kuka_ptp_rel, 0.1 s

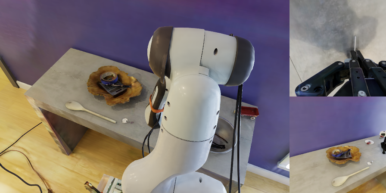R joints 6 23 3 -151 -19 174 -43, 394 95 15, 0 0 -100, -95 32 0, 5. Camera -188 -1 988, 59 22 -78, 35 -94 -1

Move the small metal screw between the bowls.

PTP_REL {A1 -0.24, A2 -0.42, A3 0.29, A4 -0.13, A5 0.15, A6 -0.31, A7 -0.12}
GRIP(0.0)
